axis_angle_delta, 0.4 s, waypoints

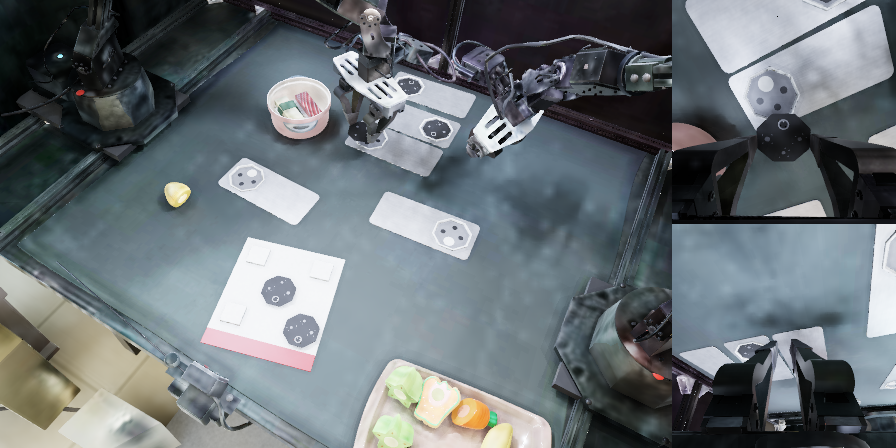R 201 -143 72, 12 45 -89, -96 26 1, 10. L 163 44 52, -1 0 -100, -41 -91 1, 45. Camera -434 -263 683, 51 31 -81, 52 -86 0

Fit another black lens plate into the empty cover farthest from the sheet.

right position: -0.1 4.6 -1.6; rotation: 0.41 -0.32 0.85 0.9; gripper: 0.9
left position: 2.6 -0.1 -0.9; rotation: 0.02 -0.06 1.00 10.1; gripper: 4.1
